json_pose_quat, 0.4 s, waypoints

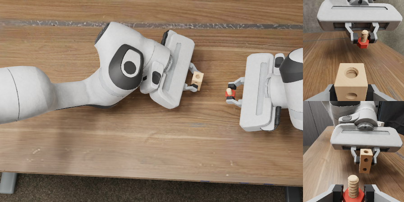R 519 -208 110, 16 83 -54, 98 -19 0, 26. L 567 -118 78, -23 -84 -49, -96 26 0, 27. Camera 152 -1 1013, 36 0 -93, 0 -100 0
{"right": {"position": [0.519, -0.208, 0.110], "rotation": [0.307, -0.675, -0.559, -0.371], "gripper": 0.026}, "left": {"position": [0.567, -0.118, 0.078], "rotation": [0.404, 0.524, -0.684, 0.307], "gripper": 0.027}}

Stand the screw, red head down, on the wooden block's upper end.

{"right": {"position": [0.528, -0.199, 0.103], "rotation": [0.361, -0.639, -0.496, -0.464], "gripper": 0.019}, "left": {"position": [0.546, -0.145, 0.050], "rotation": [0.396, 0.529, -0.686, 0.304], "gripper": 0.017}}
